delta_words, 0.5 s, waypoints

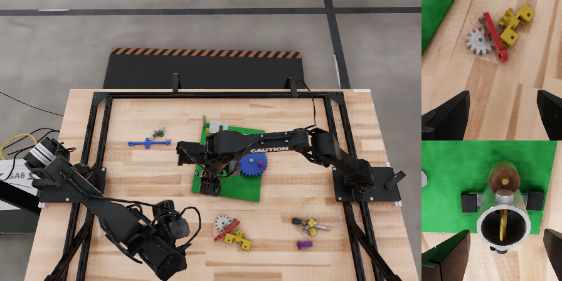R -12 948 322, -18 98 5, -13 2 -99, 53. L -75 869 116, 55 82 14, 26 -1 -97, 46. Camera 1042, 0 91 42, 100 1 0

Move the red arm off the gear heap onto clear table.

R right 2 up 6 tipaway 0 close 1 L right 80 down 94 near 4 ccw 18 tipleft 16 close 1
